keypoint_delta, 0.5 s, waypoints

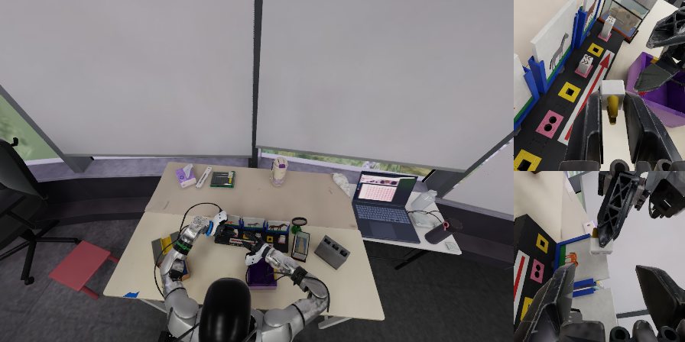R -28 860 385, -81 10 58, 12 -94 33, 50. L -76 862 412, 86 50 7, 25 -29 -92, 17. Camera 1019, 2 74 67, 100 -3 0

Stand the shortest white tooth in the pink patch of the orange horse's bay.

R470504528500494498493516491 L500500500496505516505495484
